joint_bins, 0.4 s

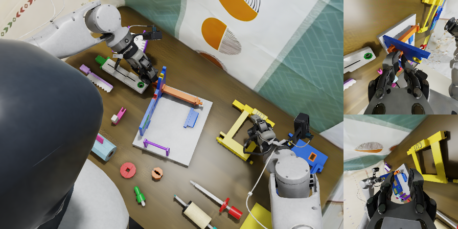R joints -38 -25 26 -92 49 14 22, 513 -235 150, 58 58 -58, -29 -52 -80, 38. L joints 36 -62 -42 -60 -8 5 -72, 478 110 112, -3 -71 -70, -2 -70 71, 1. Camera 113 -203 1105, 28 19 -94, 55 -83 0

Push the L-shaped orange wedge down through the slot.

128 128 128 128 128 128 128 80 128 126 129 131 130 128 131 4
